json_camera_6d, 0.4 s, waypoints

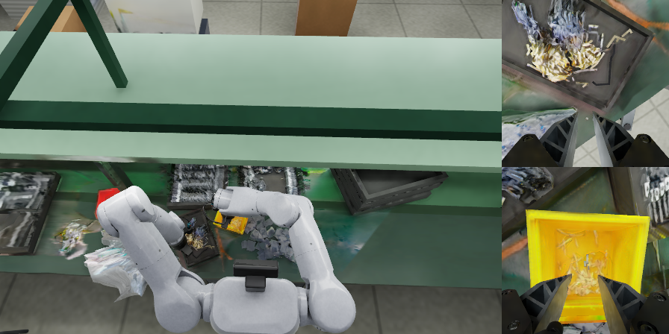R -98 233 1391, -3 40 91, 26 -88 40, 27. L -291 350 1284, 0 52 86, 75 56 -35, 15. Camera 1382, -1 -52 -86
{"right": {"position": [-0.098, 0.233, 1.391], "rotation": [-0.965, -0.249, 0.078, 0.259, -0.880, 0.397], "gripper": 0.027}, "left": {"position": [-0.291, 0.350, 1.284], "rotation": [0.661, -0.643, 0.386, 0.750, 0.564, -0.345], "gripper": 0.015}}

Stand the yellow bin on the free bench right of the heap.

{"right": {"position": [-0.097, 0.219, 1.364], "rotation": [-0.965, -0.249, 0.075, 0.259, -0.884, 0.389], "gripper": 0.032}, "left": {"position": [-0.291, 0.350, 1.284], "rotation": [0.661, -0.644, 0.386, 0.751, 0.564, -0.344], "gripper": 0.016}}
